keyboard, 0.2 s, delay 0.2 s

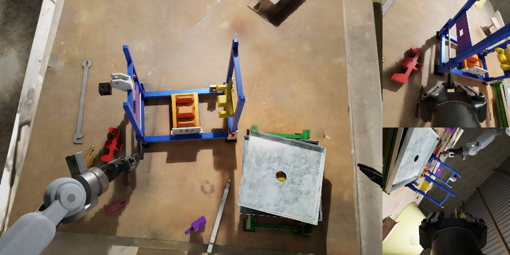R 426 886 194, -85 -5 52, -26 -82 -51, 27. L -159 1078 280, 49 68 55, 80 -60 4, 16. Camera 1149, 0 95 32, 100 0 0

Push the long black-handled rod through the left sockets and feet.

R> x1 L> w5 x3
